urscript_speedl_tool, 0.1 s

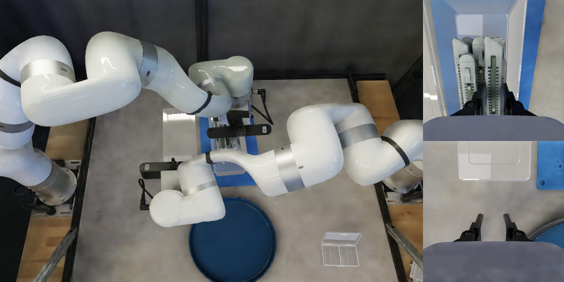R -99 939 242, -2 96 27, 100 0 7, 26. L 60 905 485, 0 100 0, 100 0 9, 22. Camera 978, -1 90 43, 100 1 0

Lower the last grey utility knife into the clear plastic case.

speedl(in_tool([0.000, 0.000, 0.000, 0.00, 0.00, 0.00]), a=5) # right
rq_move(183) # right
speedl(in_tool([0.000, -0.012, 0.003, 0.07, 0.00, 0.01]), a=5) # left
rq_move(157) # left
